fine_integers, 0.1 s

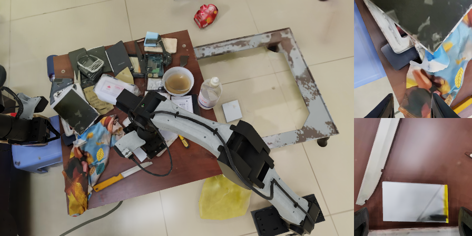R 318 79 27, -23 34 -91, 86 51 -3, 83. L 403 328 104, 0 -31 -95, -24 -92 30, 35. Camera 146 12 768, 31 -9 -95, -25 -97 1
31771,7938,2738,-13720,-23826,-2533,8336,40280,32834,10407,28112,-3412,579,3518

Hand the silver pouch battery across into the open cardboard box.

31895,8191,2486,-13687,-23840,-2640,8396,40273,32835,10387,28112,-3411,579,3626
